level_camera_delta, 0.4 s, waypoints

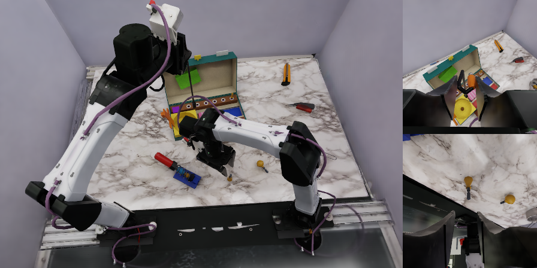R 73 790 297, 14 99 -9, 56 0 83, 36. L -56 454 503, 48 16 86, 87 -2 -49, 29. Camera 890, -1 88 48, 100 2 0

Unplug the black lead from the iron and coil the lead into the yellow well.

R510518494492502489499 L494484516508496499471
